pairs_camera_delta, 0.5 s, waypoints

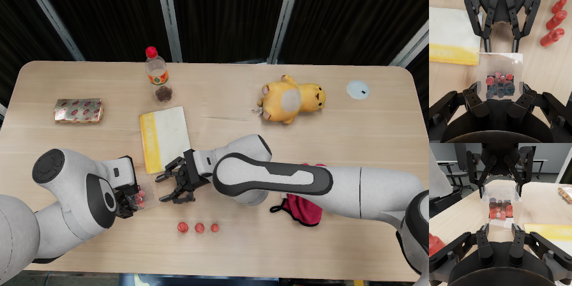R -152 135 892, -87 40 30, -27 -89 37, 50. L -235 143 854, 21 31 93, 28 89 -36, 80. Camera 904, -1 -38 -93

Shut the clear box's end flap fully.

R: position x=-3 y=-1 z=+1 rotation rx=-0.1 ry=-0.6 rz=+0.0 grip=-1 | L: position x=+0 y=+0 z=+0 grip=-40
